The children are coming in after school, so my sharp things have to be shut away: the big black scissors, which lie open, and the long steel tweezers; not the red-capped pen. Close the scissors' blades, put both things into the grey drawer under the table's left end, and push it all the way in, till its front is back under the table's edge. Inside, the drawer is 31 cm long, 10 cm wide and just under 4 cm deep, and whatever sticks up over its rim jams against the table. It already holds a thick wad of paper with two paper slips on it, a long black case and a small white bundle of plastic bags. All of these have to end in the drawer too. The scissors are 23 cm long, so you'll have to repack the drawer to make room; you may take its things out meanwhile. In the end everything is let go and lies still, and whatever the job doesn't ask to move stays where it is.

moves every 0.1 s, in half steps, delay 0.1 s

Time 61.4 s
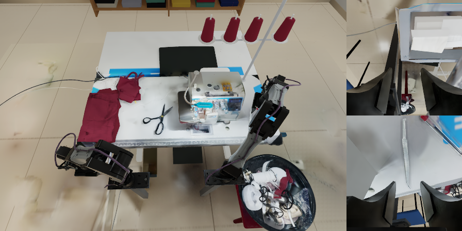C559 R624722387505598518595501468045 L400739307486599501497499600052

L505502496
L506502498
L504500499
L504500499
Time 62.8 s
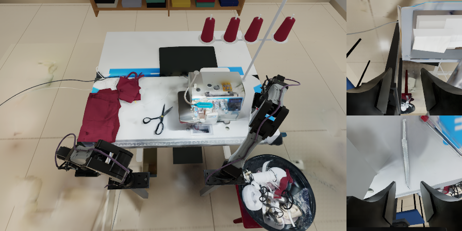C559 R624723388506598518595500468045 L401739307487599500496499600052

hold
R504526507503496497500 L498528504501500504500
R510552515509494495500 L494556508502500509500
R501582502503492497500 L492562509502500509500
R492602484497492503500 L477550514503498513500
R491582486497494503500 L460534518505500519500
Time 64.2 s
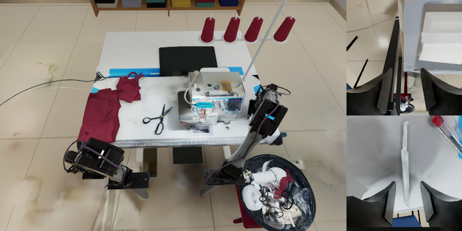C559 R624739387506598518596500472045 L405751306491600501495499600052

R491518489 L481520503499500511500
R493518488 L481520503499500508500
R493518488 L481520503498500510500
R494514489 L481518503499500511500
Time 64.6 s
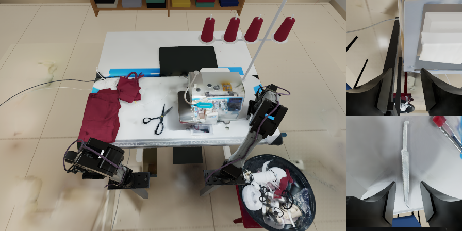C559 R624740386505598517596500472045 L405751307491600501495499600052

R497508497 L481518503499500511500
L481518503498500510500
L483520501498500510500
L483520501498500510500
L481518503498500510500
L481518503498500510500
L483518501498500510500
L481518503498500510500
L481518503499500511500
L480518501499500511500
L483518501498500510500
R497502500501500502460 L477508504498500510500
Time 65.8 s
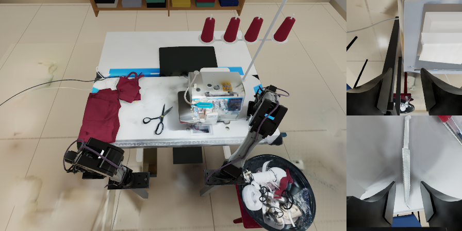C559 R623741385505598517596500473045 L405751307491600501495498600052

R497502500501500502460 L470498504498500510500
R494502499500500503471 L467498507499500511500
R492502496498500504492 L465500505499500511500
R488502489497500505492 L467506507499500514500
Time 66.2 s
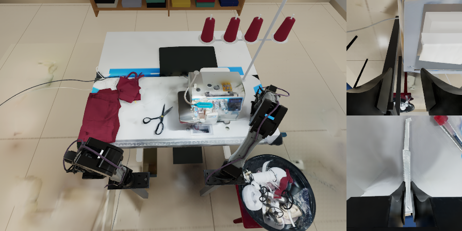C559 R624741386506598518596499473009 L405751307491600501495499600052

R485502482494500508492 L467512507499500514500
R483482480494500508492 L471516506499500511500
R484460477494500508492 L474522503498500510500
R485438479495500507492 L474522503498500510500
R486414477497500505492 L473520502497500513500
R498398488500500500492 L473518502496500514500
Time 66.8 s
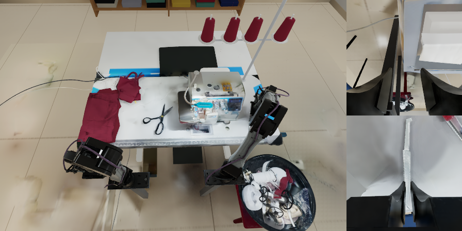C559 R622740384502599516596502474009 L405751307492600502495498600052

R513384503506502492492 L472518500496500514500
R518394509511502488492 L472518500496500514500
R517410504508502488492 L472518500496500514500
R513426500507502489492 L472518500496500514500
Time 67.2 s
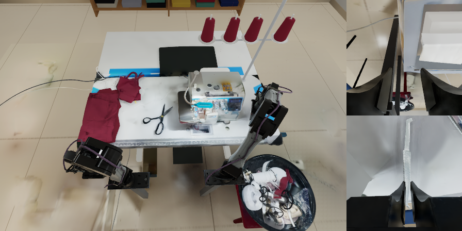C559 R621734384500599515596504474009 L405751307492600502495498600052

R514436501505502491492 L472518500496500514500
R515436503507502489492 L472518500496500514500
R517436504507502489492 L472518500496500514500
R517442504507502489492 L472518500496500514500
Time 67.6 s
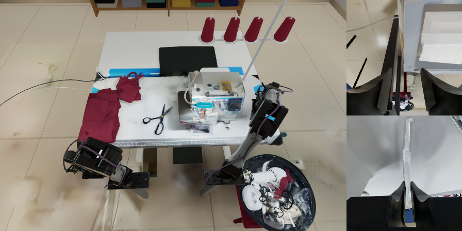C559 R621731384501599515596503474009 L405751307492600502495498600052

R514458501505502491492 L472518500496500514500
R509482495 L472518500496500514500
R506504492 L472518500496500514500
R505510493 L472518500496500514500
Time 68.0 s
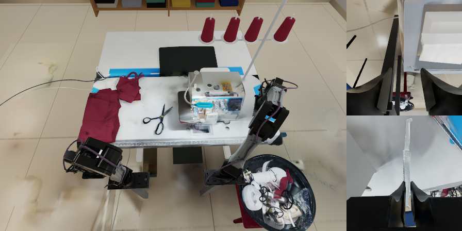C559 R622725385504598519596501474009 L405751307492600502495498600052

R505510496 L472518500496500514500
R503510497 L472518500496500514500
R502510499 L472518500496500514500
R500510500 L472518500496500514500
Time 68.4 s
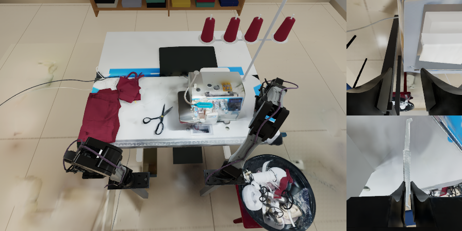C559 R623725384505598518596500473009 L405751307492600502495498600052

R498508501 L472518500496500514500
R498508501 L472518500496500514500
R498508501 L472518500496500514500
R498508501 L472518500496500514500
R498508501 L477500501496500514500
R498508501 L483484501496500511500
R498508501 L479480499496500511500
R499508498 L468472503497500513500
R499508498 L467474507499500514500
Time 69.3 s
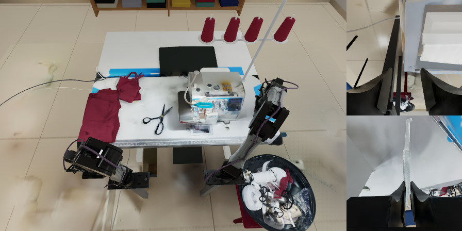C559 R623725384505598518596500473009 L405751307492600500496499600052

R499508498 L465476511500500513500
R497508497 L468486511503500513500
R497508497 L471494511502500512500
R497504497 L472500513502500512500
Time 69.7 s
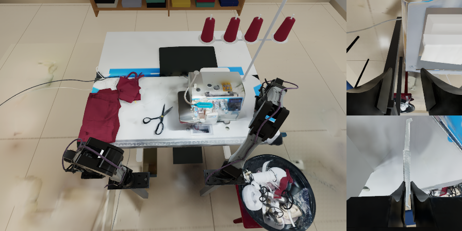C559 R623725384505598518596500473009 L404750306491600499495500600052

L472506513502500512500
L472510513503500510500
L473516512503500510500
L479518509503500510500
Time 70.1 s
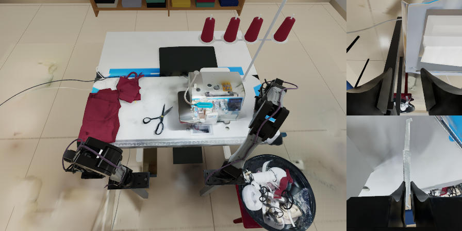C559 R623725384504598517596500473009 L404751306491600499495501600052

L484520508502500509500
L482512510502500509500
L479506509502500509500
L479502509502500509500
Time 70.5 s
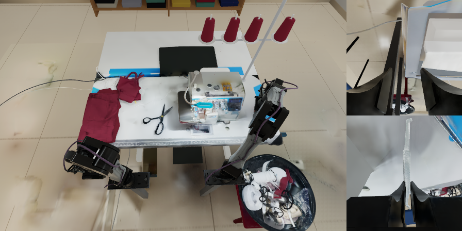C559 R623725384504598517596500473009 L404754306491600499495501600052

L482502510502500509500
L482502510502502509500
L482502510502502509500
L484502508504500507500
L488502505
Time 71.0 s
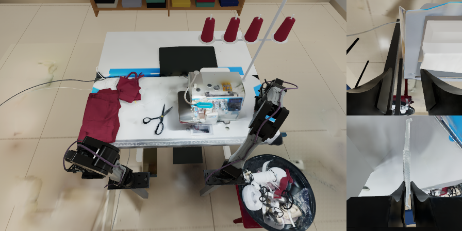C559 R623725384504598517596500473009 L403754307489599499496500600052

L493500504
hold
hold
hold
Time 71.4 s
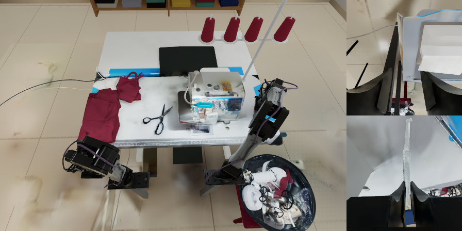C559 R623725384504598517596500473009 L401754307487599500495499600052

hold
L502500483500508500500
L503500466500518500500
L506500441500522500500
L503496425501524502500
L501494401500522503500
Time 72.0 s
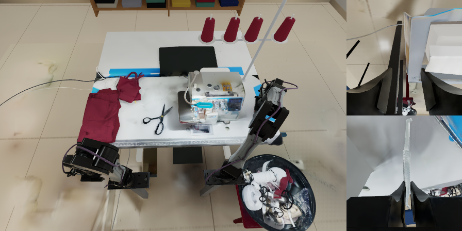C559 R623725384504598517596500473009 L402755302488599501497499600052

L501494385498520504500
L500492378498520504500
L502492377495520504500
L502492377495518504500
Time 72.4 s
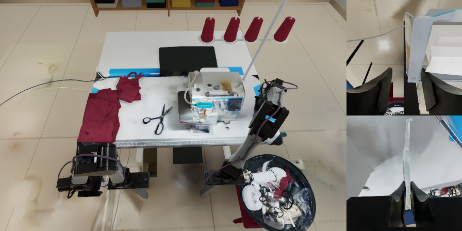C559 R623725384504598517596500473009 L403755284487599502494498600052

L499492376496516501500
L496492389497512500500
L495492403497508500500
L509490451503510495500
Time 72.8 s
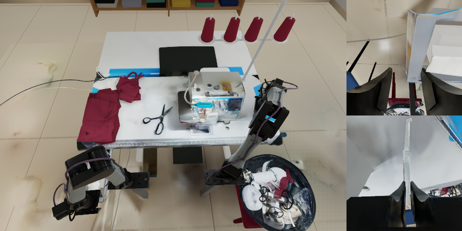C559 R623725384504598517596500473009 L404755266487599500491498600052

L522490489510510490500
L516460507508508491500
L509430508505500493500
L494408524500490503495
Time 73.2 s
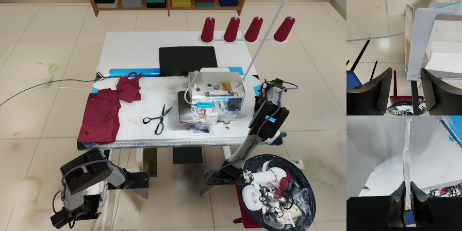C559 R623725384504598517596500473009 L406754263490599503492496600052

L482398541496482511495
L479412588496482517474
L480426623497484518477
L481440646498492520468
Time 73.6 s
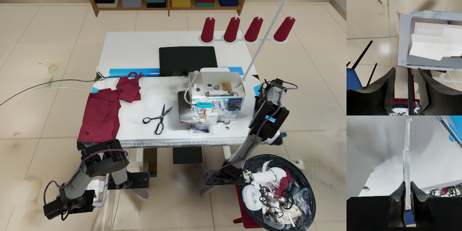C559 R623726384504598517596500473009 L400740270479598497490500599032

L490452651501496517481
L499466621503498513483
L502472590502498509500
L506482542501492504500
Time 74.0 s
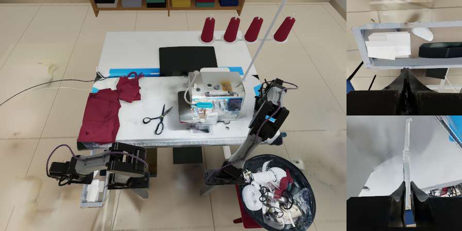C559 R623726384504598517596500473009 L395733294468595501500499600000

L506486513500490503500
L502486499500490503500
L502486496498494504500
L502486496
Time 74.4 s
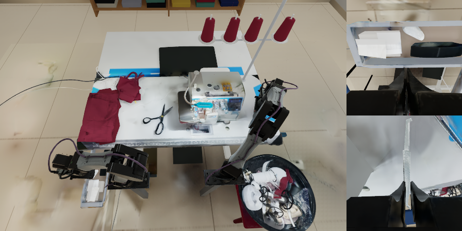C559 R623726384504598517596500473009 L396733298468595501497498600000

L502486496
L502488496
L502492499
L498494501
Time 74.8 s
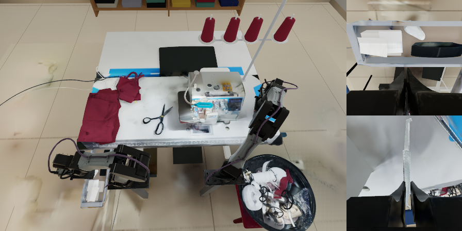C559 R623726384504598517596500473009 L396732298467594499496499600000

L496494501
L493496501
L493496501
L493494501
L494496502
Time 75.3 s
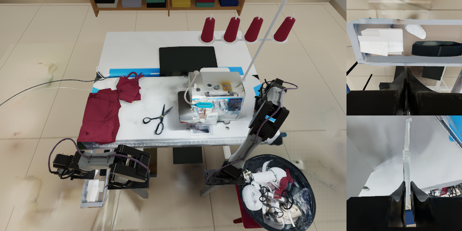C559 R623726384504598517596500473009 L397731298467594499495499600000

L496498501
hold
hold
R502500475503526500492 L505506503499534496500
R506498448506552498492 L509512508498568491500
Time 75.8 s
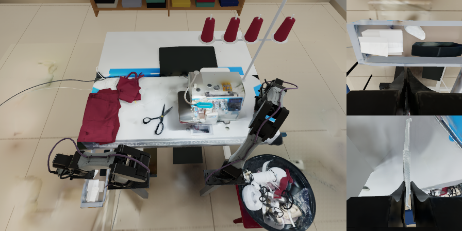C559 R623726384504598517596501472009 L396731298466594499496500600000

R491492398506578498492 L513518510497592487500
R483466373510594490492 L517526512497604481500
R455458371511600485492 L519530510499606480500
R433466379508600485492 L519528510501608479500
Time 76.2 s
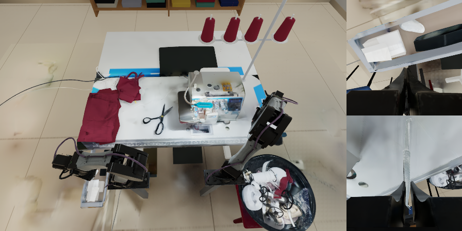C559 R616729361507599510578501437009 L398734298474596508539503592000

R410486385505596488492 L520526512502608480500
R398496387501592492492 L520526512502608477500
R386500397501584492492 L523526512502608477500
R376498410501574489492 L526528512504608476500
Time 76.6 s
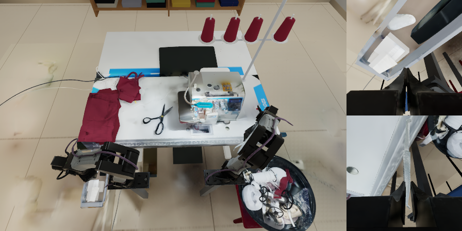C559 R601730342512599505548499412009 L399736297486598513574501568000

R360496432502554490492 L528528515504604476500
R356496445504540492492 L530528517504598473500
R350496466505520496492 L530526517505580475500
R346498477505508496492 L531522516506562476500
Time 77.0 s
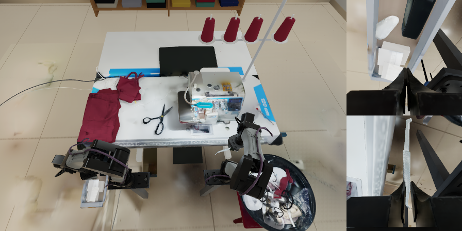C559 R577730334516598507533501406009 L400740298501599513596495527000

R343500480502496499492 L531516513506540479500
R343500480500490497492 L527510511507524484500
R350500479499490496492 L526508510506514485500
R348492489503486495492 L528508508506508485500
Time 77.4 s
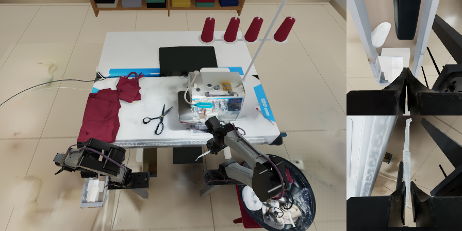C559 R549732329514599509551501414009 L400741299507599511599492508000

R342486501509482498492 L528508508506506485500
R335482507511478501492 L528508508506506485500
R328482518512472505492 L525506508504504486500
R327482524512464508492 L519504507505502491500
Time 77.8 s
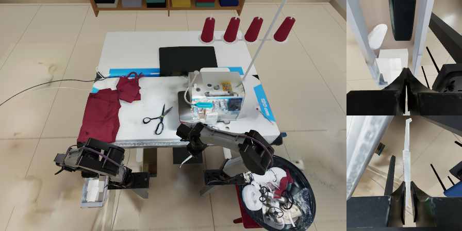C559 R521733326517598509567495426009 L402742299511599512599488506000

R328480536513456513492 L512502505503502495500
R328476544514450514492 L507502502
R330474555516442516492 L504502499
R334472560514434517492 L503502497
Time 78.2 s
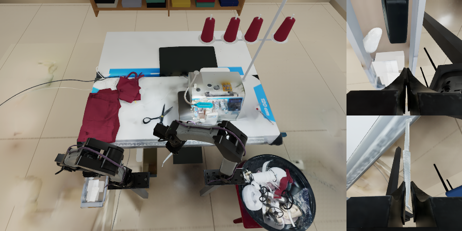C559 R497732331509599514580502440009 L403742300513598514599486504000

R342474569514430517492 L503502497
R347476575513428518492 L503502497
R359486583508430516492
R368494586504430517492 L503502497
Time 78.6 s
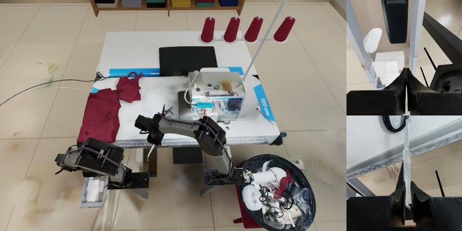C559 R468730343492598520595513472009 L403742300513598514599486504000

R376502608504438520492
R381506620505446522492
R401514600507458521492
R425524573506468516492
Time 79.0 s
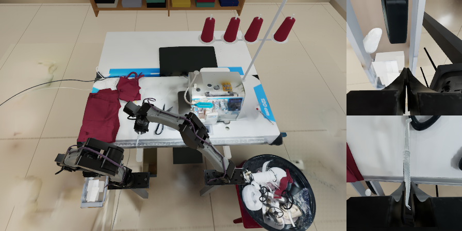C559 R449732361477595521597525492009 L403742300513598514599486504000

R465532527501476507492
R481534503498482504492
R495528491497488500492
R499530493497492500492
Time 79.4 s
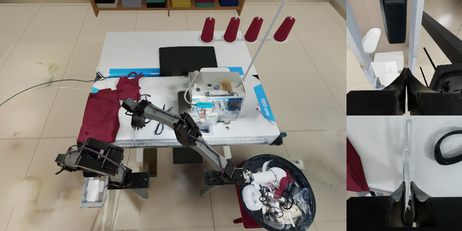C559 R445738367473594519596527502009 L404742300514598514599486504000

R495522497498494501492
R493516498
R490508500501496504492
R490506500501496504492
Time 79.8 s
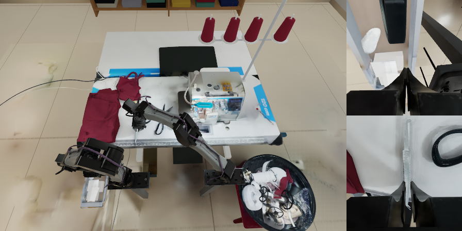C559 R445740366474595518597526502009 L404742300514598514599485504000

R490506500
R490504500
R492504499
R494506499
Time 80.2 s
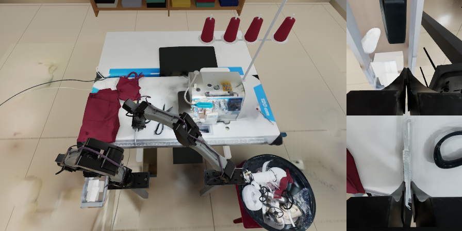C559 R445740366473595518596527503009 L404742300514598514599485504000

R497506497
R499506498
R500504497
R500504497
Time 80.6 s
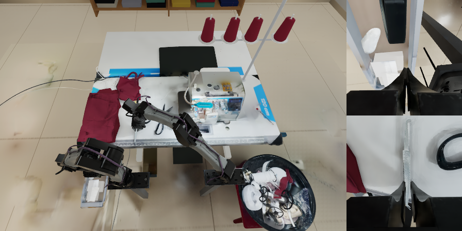C559 R444740366472594518596528504009 L404742300514598514599485504000

R500504497
R500504497
R502504499
R502504499
R502504499
R502504499
R502504499499500498516 L490520500494498505500
R503502497499500498516 L481540503489498509500
R512504493495500494514 L485558504485498507500
R528510487494502487500 L488564505484498506500
R533478486494502484500 L485556504487498506500
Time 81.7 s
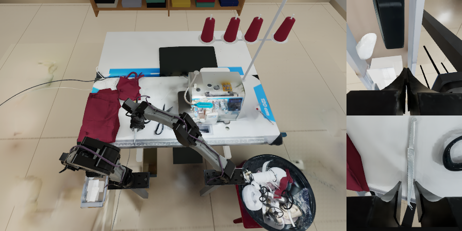C559 R442740366469593518595531505023 L405748300516598510599484503000

R534448485493504482500 L481548503491498508500
R516404497501512494500 L484540500494498508500
R490364513510520510500 L492536496495498507500
R527386467507532502500 L497526487495498507500
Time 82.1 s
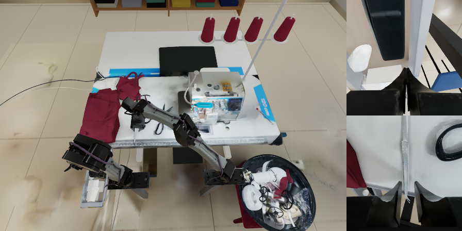C559 R444734365473595516596527502023 L406756300517598505599483503000

R573422419501542489500 L498518478495498507500
R613454373495546478500 L496510470492498506500
R596438368504548489500 L492506462489500506500
R591428393510548500500 L492504460485502504500
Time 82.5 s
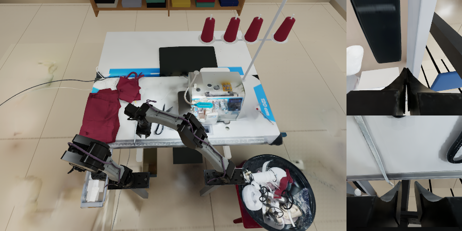C559 R459735350492599511599510487023 L408758298516599503599484504000

R598434414511550504500 L493502457483504504500
R618446439508550504500 L492502460481504503500
R631458451505548503500 L492504462483504501500
R644466467505546503500 L487504472487504500500
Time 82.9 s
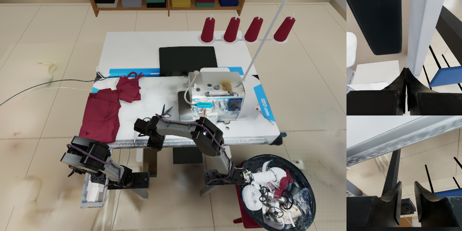C559 R483733330504600509594500466023 L408758292515599495599485505000

R647468474505544506500 L481504480492502499500
R647472482505542506500 L471502487494502502500
R645476487504542507500 L464500491
R612480491504534507500 L472498495497498503500
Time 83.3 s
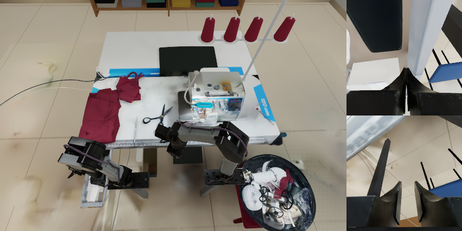C559 R506733324509599506587495452023 L407758290517598493599483505000

R586482491504528507500 L483496496497496500500
R541480497505518509500 L496488508499496498500
R520480499505512509500 L505478522502496499500
R504478502505508509500 L500468547510494500500
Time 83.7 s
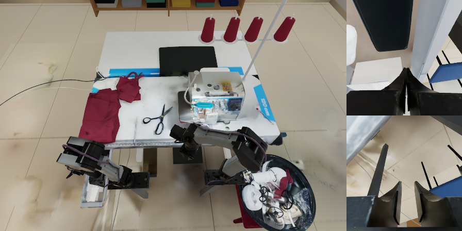C559 R520733323510599505582495442023 L407758291517598493598483505000

R501480502505508509500 L488460567518492503500
R501480502505508509500 L474460591529490510500
R503480503505508509500 L470464605537488513500
R503480503505506506500 L477472613542488517500
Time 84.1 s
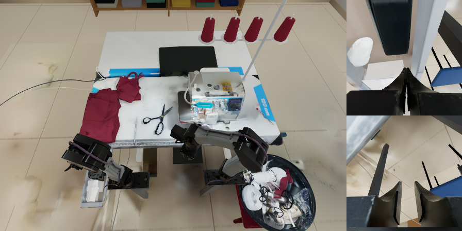C559 R520733323509599506581496441023 L404754299513599500599487503000

R503486500 L476478616547488519500
R503494497 L477486613545490520500
R506498498 L479492606543492521500
R507498496 L482500582535494518500
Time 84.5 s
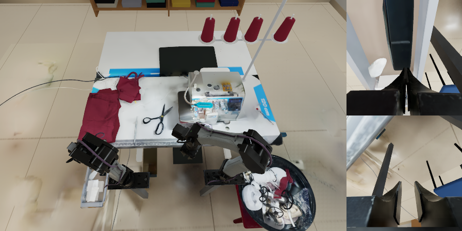C559 R519731323505600508579500439023 L403752313505598517600494502000

R505498496 L480504563528494515500
R503498497 L476508549523494512500
R502498499 L475512539519496510500
L483518530512496505500
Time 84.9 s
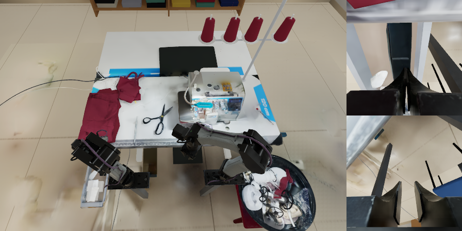C559 R520731323507600507579499439023 L403753319501597525600498503000

L491524523510496502500
L494518521508498501500
L493510519510500502500
L484510518510500502500
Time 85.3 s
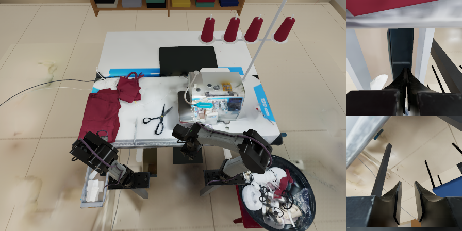C559 R520731323507600507579498439023 L403755320501597526600498504000

L477510519510500502500
L470510520510500502500
L464510519508500504500
L456510516507500505500
L449510514506500508500
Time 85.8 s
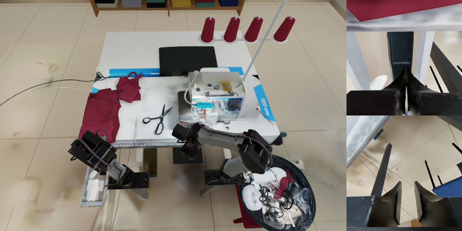C559 R520731323507600507579498439023 L402755321504596527600494505000

L462510508505502506500
L476512502501504504500
L479488499502506506500
L479464497502508506500
